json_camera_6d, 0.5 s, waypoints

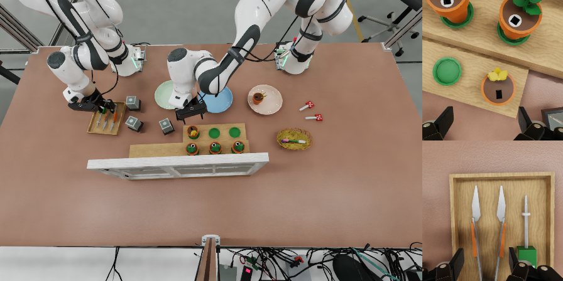R -571 -162 991, 1 41 91, -100 -8 5, 62. L -88 -99 896, 7 54 84, -95 30 -12, 86. Camera 935, -2 -33 -94
{"right": {"position": [-0.571, -0.162, 0.991], "rotation": [-0.090, 0.911, -0.403, -0.996, -0.077, 0.047], "gripper": 0.062}, "left": {"position": [-0.088, -0.099, 0.896], "rotation": [0.311, 0.788, -0.532, -0.948, 0.296, -0.117], "gripper": 0.086}}

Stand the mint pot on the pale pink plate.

{"right": {"position": [-0.571, -0.162, 0.991], "rotation": [-0.090, 0.911, -0.403, -0.996, -0.078, 0.047], "gripper": 0.062}, "left": {"position": [-0.101, -0.086, 0.883], "rotation": [0.250, 0.760, -0.600, -0.963, 0.259, -0.074], "gripper": 0.086}}
